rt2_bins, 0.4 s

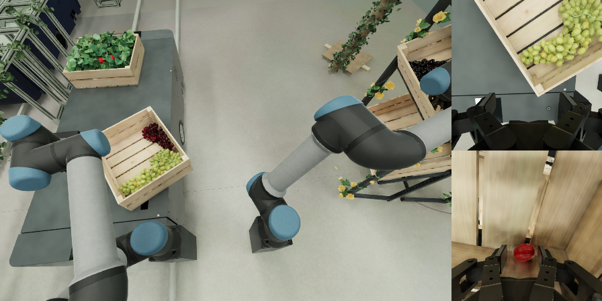R 333 -935 340, -13 -29 -95, -99 2 13, 42. L 243 466 319, -1 -2 -100, -2 -100 2, 85. Camera -117 -38 1027, 48 -3 -87, -10 -99 -2

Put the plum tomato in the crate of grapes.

0 125 125 122 128 128 128 129 128 128 128 128 128 128 0
